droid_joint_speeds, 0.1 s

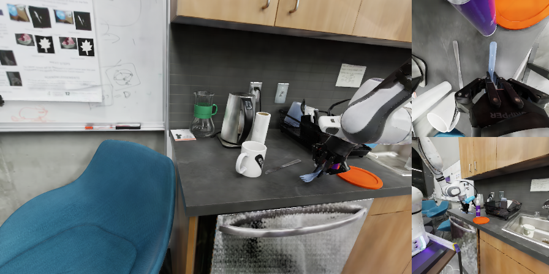R joints -9 -11 -11 -163 3 168 -111, 409 -138 43, 28 -5 -96, -96 4 -28, 15. Camera 105 572 410, 75 -54 -38, -55 -83 8

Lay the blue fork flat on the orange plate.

[-0.04, -0.08, -0.35, -0.08, 0.16, 0.05, -0.35, 1.00]
